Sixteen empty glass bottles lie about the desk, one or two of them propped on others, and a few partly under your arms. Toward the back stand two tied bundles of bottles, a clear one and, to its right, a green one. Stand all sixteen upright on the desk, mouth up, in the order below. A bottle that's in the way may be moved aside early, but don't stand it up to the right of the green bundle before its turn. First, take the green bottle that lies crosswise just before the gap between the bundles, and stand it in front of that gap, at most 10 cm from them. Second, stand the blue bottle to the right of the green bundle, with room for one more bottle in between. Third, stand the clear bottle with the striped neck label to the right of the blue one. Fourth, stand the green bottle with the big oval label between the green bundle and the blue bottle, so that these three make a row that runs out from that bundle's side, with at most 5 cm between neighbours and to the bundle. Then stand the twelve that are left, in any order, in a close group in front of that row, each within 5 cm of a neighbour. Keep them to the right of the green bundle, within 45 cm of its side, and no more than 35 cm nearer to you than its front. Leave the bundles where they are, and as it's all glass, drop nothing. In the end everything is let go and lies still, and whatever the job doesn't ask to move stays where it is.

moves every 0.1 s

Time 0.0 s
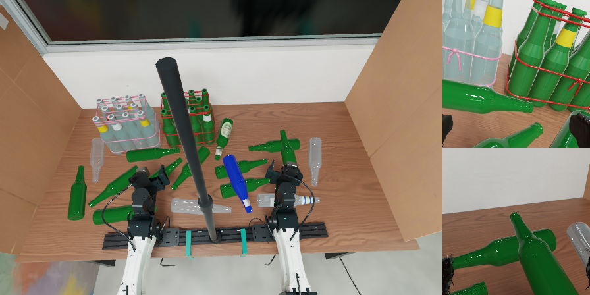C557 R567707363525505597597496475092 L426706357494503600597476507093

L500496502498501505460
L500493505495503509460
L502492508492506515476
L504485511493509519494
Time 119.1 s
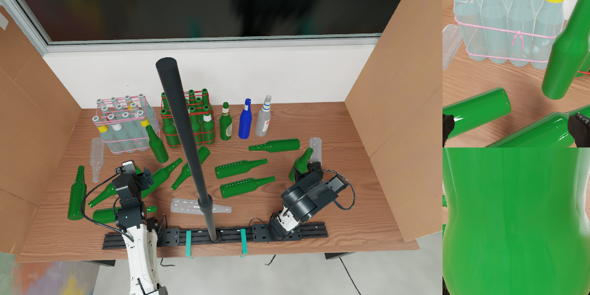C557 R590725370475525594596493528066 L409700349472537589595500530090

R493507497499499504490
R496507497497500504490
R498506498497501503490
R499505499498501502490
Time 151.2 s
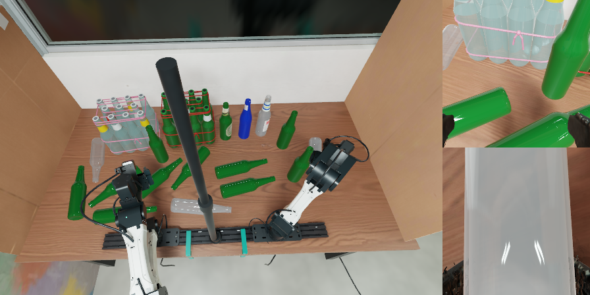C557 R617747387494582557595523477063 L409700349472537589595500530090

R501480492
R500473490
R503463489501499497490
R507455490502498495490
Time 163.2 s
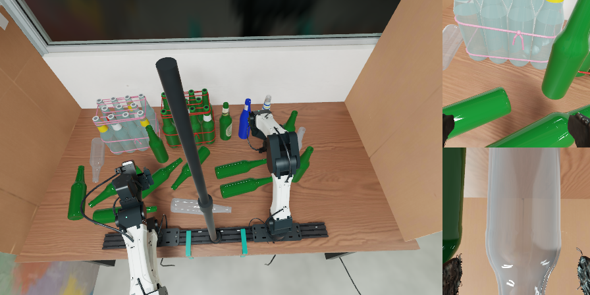C557 R580706394585553499498506600084 L409700349472537589595500530090

R464474507509500508512
R462476503509499513506
R461476499509499517500
R458481496508498521500
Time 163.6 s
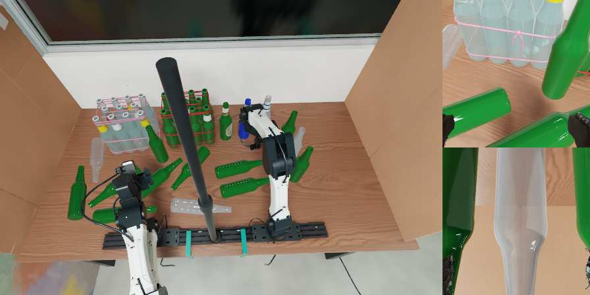C557 R571702394580560500496505600092 L409700349472537589595500530090

R456483494508497525500
R455490491505496527500
R455496489502495528500
R455500489500494528500
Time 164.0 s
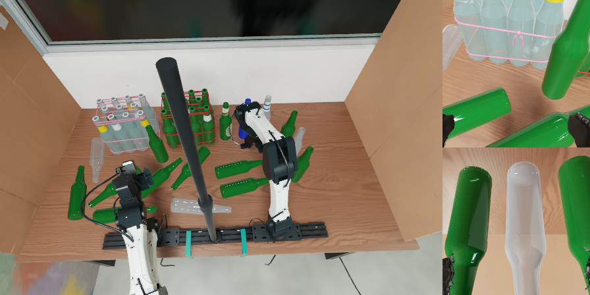C557 R559703391562578503492502600092 L409700349472537589595500530090

R455502487499493529500
R456504486499493529500
R456503485498493529500
R455503485498492529500
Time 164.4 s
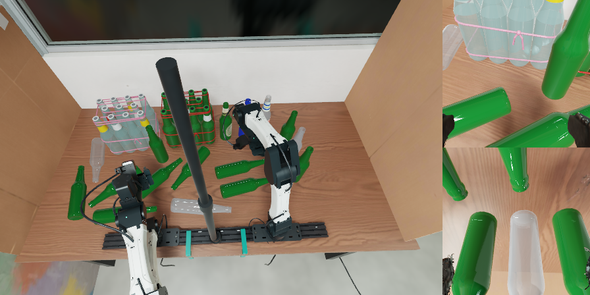C557 R548707388539592504487501599092 L409700349472537589595500530090

R454502485498492529500
R453502485498492529500
R453501485498492529500
R464497488499494522500
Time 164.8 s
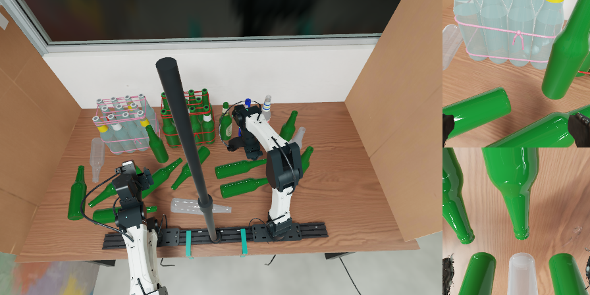C557 R537712385516599502481501598092 L409700349472537589595500530090

R467497488498494521500
R469498490499495520500
R470499490499495519500
R476496491499496515500
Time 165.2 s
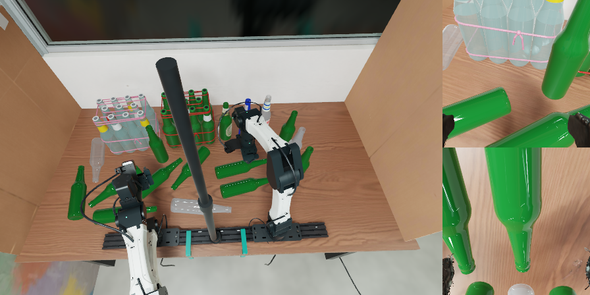C557 R531716384501600499478501597092 L409700349472537589595500530090

R479494492500497514500
R480493494500497513500
R481493494500497512500
R482493495501498512500
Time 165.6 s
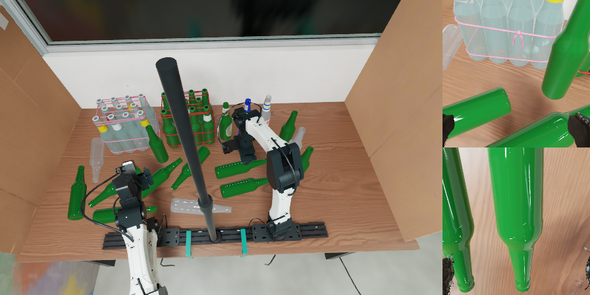C557 R526718383491600496475502597092 L409700349472537589595500530090

R483494494501498511500
R484493493500498511500
R484492494501498511500
R486491496501498509500
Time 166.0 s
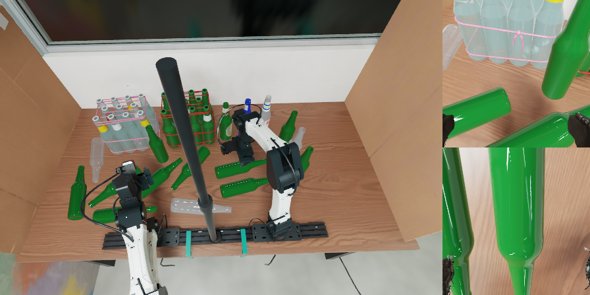C557 R523720382485599494474502597092 L409700349472537589595500530090

R489489496502498507500
R491488497502499506500
R492488497502499505500
R493488497502499504500
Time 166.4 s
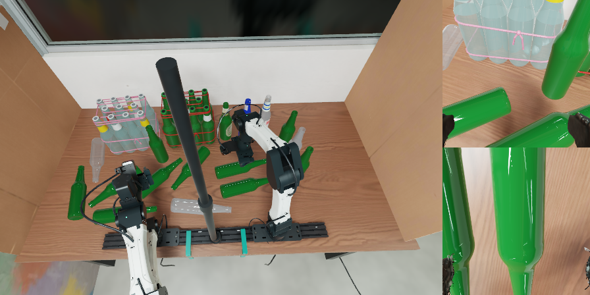C557 R523720381483598494474502596092 L409700349472537589595500530090

R493489497503499504500
R495490498502499504500
R496493498502500503500
R497498499
